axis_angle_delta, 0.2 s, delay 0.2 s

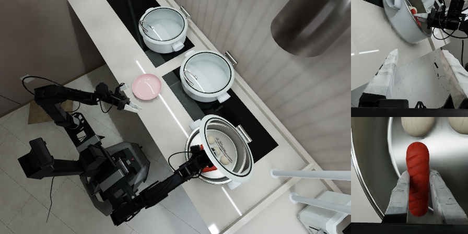R 549 -328 98, 60 27 -75, -21 -85 -48, 27. L 399 27 190, 53 -84 -14, -41 -40 82, 55. Camera 371 -336 1009, 19 24 -95, 79 -61 0

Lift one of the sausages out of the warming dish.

right position: -1.6 0.9 5.6; rotation: 0.88 -0.28 -0.38 17.0; gripper: 1.5
left position: 0.6 0.4 0.1; rotation: -0.17 0.87 -0.46 9.4; gripper: 5.4
